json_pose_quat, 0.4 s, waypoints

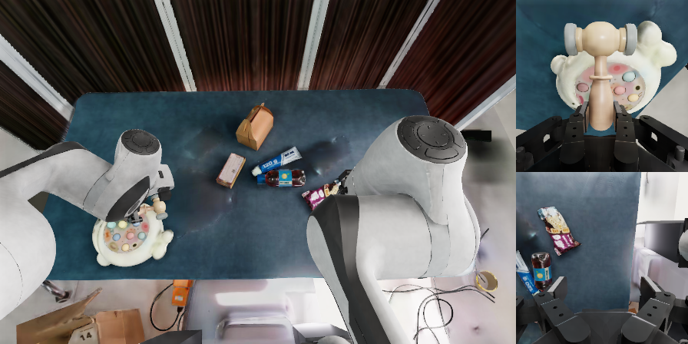R 332 -248 309, 0 0 -100, -100 1 0, 85. L 420 292 142, -14 43 -89, -94 -34 -1, 28. Camera 190 -58 892, 40 -2 -92, -5 -100 -1
{"right": {"position": [0.332, -0.248, 0.309], "rotation": [0.000, -0.703, 0.711, 0.001], "gripper": 0.085}, "left": {"position": [0.420, 0.292, 0.142], "rotation": [0.138, -0.796, 0.559, 0.187], "gripper": 0.028}}

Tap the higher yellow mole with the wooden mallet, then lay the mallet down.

{"left": {"position": [0.382, 0.410, 0.131], "rotation": [0.039, -0.824, 0.561, 0.067], "gripper": 0.000}}
